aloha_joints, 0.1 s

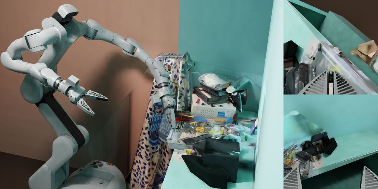R joints -123 15 13 -167 19 -30 11, 344 -265 301, 92 1 -38, -10 -96 -28, 119. L joints -11 38 84 -70 21 -15 -32, 661 40 104, 39 -48 -79, -54 57 -62, 9. Camera 1074 -1599 916, -33 88 -34, 94 35 0
[-0.190, 0.661, 1.467, -1.217, 0.365, -0.257, -0.565, 0.08, -2.147, 0.267, 0.222, -2.917, 0.335, -0.515, 0.196, 0.99]

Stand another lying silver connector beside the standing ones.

[-0.290, 0.634, 1.570, -1.150, 0.701, -0.491, -0.369, 0.05, -2.147, 0.267, 0.222, -2.917, 0.335, -0.515, 0.196, 0.99]
